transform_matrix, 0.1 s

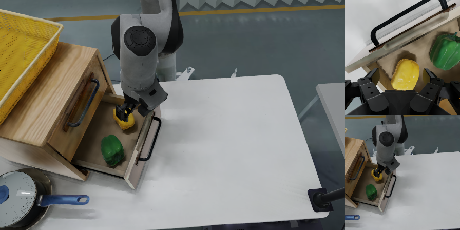R 498 -201 188, -7 -17 -98, 49 -87 12, 75. Camera 915 -188 884, -46 13 -88, 30 95 -2
matrix: 0.870 0.488 -0.075 0.498 0.470 -0.865 -0.174 -0.201 -0.149 0.116 -0.982 0.188; gripper: 0.075

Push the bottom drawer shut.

matrix: 0.726 0.673 -0.141 0.549 0.639 -0.736 -0.224 -0.167 -0.254 0.073 -0.964 0.185
